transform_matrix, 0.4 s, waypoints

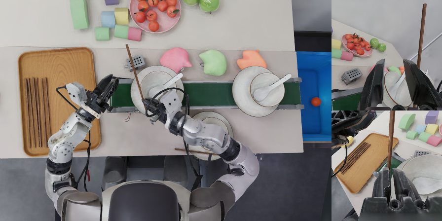R 273 0 196, 51 75 -43, 67 -66 -34, 4. L 329 91 239, 83 -56 -3, -42 -66 62, 26. Camera 162 1 934, 12 -8 -99, 0 -100 8
right matrix: 0.532 0.675 0.511 0.273 0.117 -0.657 0.745 0.000 0.838 -0.337 -0.428 0.196; gripper: 0.004
left matrix: 0.367 -0.424 0.828 0.329 0.495 -0.664 -0.560 0.091 0.787 0.615 -0.034 0.239; gripper: 0.026

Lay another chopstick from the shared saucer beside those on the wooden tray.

right matrix: 0.591 0.637 0.495 0.287 0.065 -0.649 0.758 0.022 0.804 -0.416 -0.424 0.206; gripper: 0.000
left matrix: 0.336 -0.456 0.824 0.319 0.533 -0.629 -0.565 0.077 0.776 0.630 0.031 0.255
